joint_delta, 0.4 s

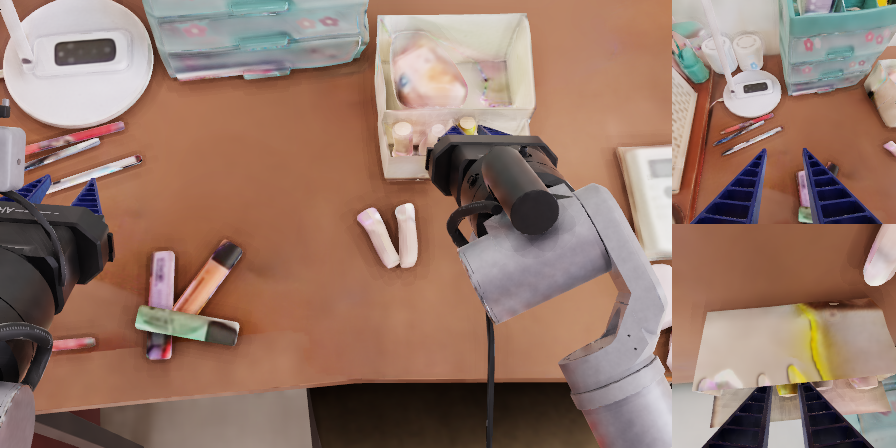R joints -22 -9 13 -93 6 59 120, 523 -168 64, 66 -1 -75, 9 99 6, 25. L joints -8 16 2 -138 17 82 85, 438 207 224, 80 -15 -58, -19 -98 0, 37. Camera 141 16 873, 34 -4 -94, -11 -99 0

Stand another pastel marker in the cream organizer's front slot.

R497477515434486561458499 L500500500500500500500499
